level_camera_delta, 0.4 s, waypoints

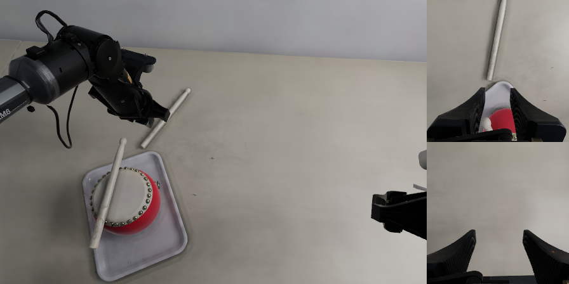R 298 405 108, 4 88 48, 100 0 -9, 68. L -159 481 320, 6 99 15, 93 0 -36, 36. Camera 619, 0 88 48, 100 0 0

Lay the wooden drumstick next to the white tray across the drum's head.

R500500500500500500499 L528560588501521500501
